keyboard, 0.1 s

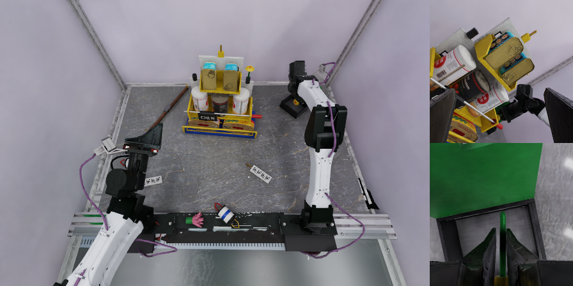R 409 782 680, 65 65 40, 46 8 -88, 5. L -214 555 365, 10 -30 95, 46 -83 -31, 78. Camera 857, -3 87 49, 100 3 0

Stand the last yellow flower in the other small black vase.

R> a8 r4 s2 x5 L> d4 r1 s1 i3 e1 j4 x16
